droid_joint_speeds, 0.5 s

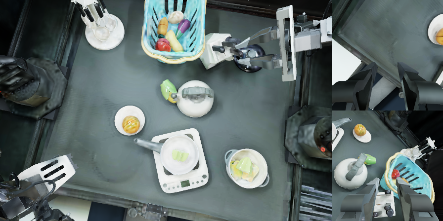R joints -46 -26 41 58 48 58, 132 -135 249, -7 81 -58, 71 45 55, 28. L joints -45 -4 14 0 84 4, -210 247 185, 8 5 -100, 65 -76 1, 32. Camera -114 1 719, 17 3 -99, 18 -98 0

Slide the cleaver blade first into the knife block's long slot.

[0.00, 0.00, 0.00, 0.00, -0.01, 0.00, 0.57, 0.00, 0.00, 0.00, 0.00, 0.00, 0.00, 0.50]
